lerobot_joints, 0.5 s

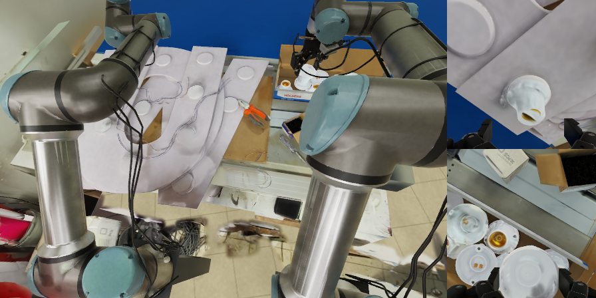R joints 89 -49 62 -104 -90 -29, 765 -161 124, 1 -1 -100, -47 88 -1, 73. L joints 97 -35 48 -126 -70 -40, 880 626 123, 30 39 -87, -78 62 1, 88. Camera 78 -7 752, 44 15 -89, 17 -98 -8
{"right_j1.pos": 89.1, "right_j2.pos": -48.6, "right_j3.pos": 62.2, "right_j4.pos": -104.0, "right_j5.pos": -90.3, "right_j6.pos": -28.6, "right_grip.pos": 83, "left_j1.pos": 97.5, "left_j2.pos": -34.8, "left_j3.pos": 48.1, "left_j4.pos": -125.6, "left_j5.pos": -69.7, "left_j6.pos": -39.6, "left_grip.pos": 100}

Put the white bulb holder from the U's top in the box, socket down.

{"right_j1.pos": 89.1, "right_j2.pos": -47.0, "right_j3.pos": 65.3, "right_j4.pos": -108.4, "right_j5.pos": -90.3, "right_j6.pos": -28.6, "right_grip.pos": 37, "left_j1.pos": 97.5, "left_j2.pos": -34.7, "left_j3.pos": 48.4, "left_j4.pos": -126.0, "left_j5.pos": -69.7, "left_j6.pos": -39.5, "left_grip.pos": 100}
